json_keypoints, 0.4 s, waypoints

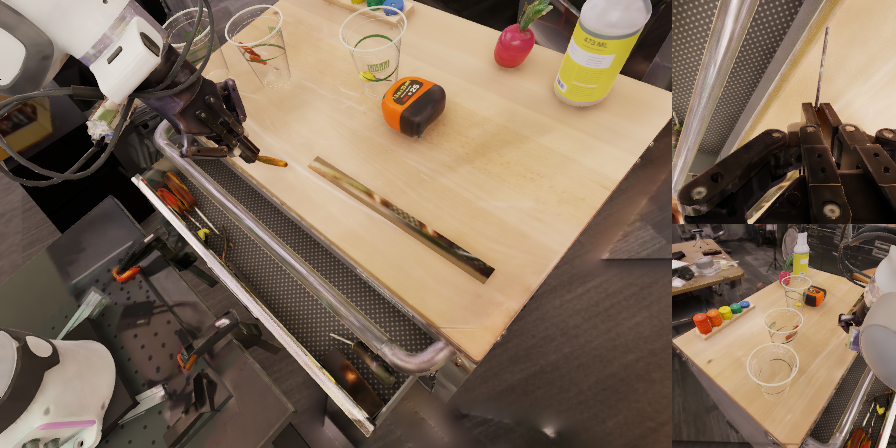R 411 32 45, 19 -35 -92, 89 46 1, 9. Camera 320 -372 451, 20 46 -86, 71 -68 -20
{"arm": {"points": [388.4, 74.0, 154.7, 398.6, 25.2, 44.6, 424.1, 38.3, 44.9]}}

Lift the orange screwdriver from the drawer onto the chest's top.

{"arm": {"points": [413.0, 88.2, 138.3, 420.0, 30.5, 32.8, 439.4, 36.7, 32.7]}}
